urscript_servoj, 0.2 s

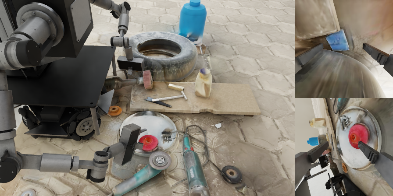R joints 99 -56 -117 -76 100 45 5, 347 -208 113, 40 75 -52, -25 -46 -85, 68. L joints 41 53 19 -111 -35 79 10, 242 364 37, 8 21 -97, -98 20 -3, 92. Camera 418 -939 970, -5 76 -64, 100 7 0
servoj([1.7212, -0.9698, -2.0423, -1.3215, 1.7450, 0.7935, 0.0862]) # right
rq_move(66) # right
servoj([0.7125, 0.9226, 0.3357, -1.9326, -0.6134, 1.3745, 0.1668]) # left
rq_move(0) # left

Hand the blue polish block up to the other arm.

servoj([0.7240, 0.9347, 0.3477, -1.8894, -0.6050, 1.3409, 0.1728]) # left
